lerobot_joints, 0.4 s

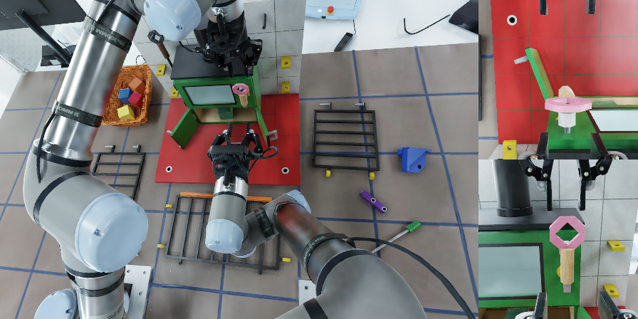R joints 121 -73 131 -225 -120 6, 498 -75 300, 98 0 -21, 0 -100 0, 46. L joints -116 -134 -25 -112 91 -205, 629 -75 365, 0 0 -100, -1 100 0, 38. Camera 160 -198 895, 37 18 -91, 7 -98 -16
{"right_j1.pos": 121.0, "right_j2.pos": -73.4, "right_j3.pos": 131.1, "right_j4.pos": -225.5, "right_j5.pos": -120.1, "right_j6.pos": 6.3, "right_grip.pos": 53, "left_j1.pos": -116.2, "left_j2.pos": -134.0, "left_j3.pos": -24.6, "left_j4.pos": -111.9, "left_j5.pos": 90.6, "left_j6.pos": -205.3, "left_grip.pos": 44}

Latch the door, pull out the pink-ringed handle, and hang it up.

{"right_j1.pos": 117.6, "right_j2.pos": -68.7, "right_j3.pos": 126.8, "right_j4.pos": -226.9, "right_j5.pos": -116.7, "right_j6.pos": 5.6, "right_grip.pos": 53, "left_j1.pos": -116.2, "left_j2.pos": -134.0, "left_j3.pos": -24.6, "left_j4.pos": -111.9, "left_j5.pos": 90.6, "left_j6.pos": -205.3, "left_grip.pos": 43}
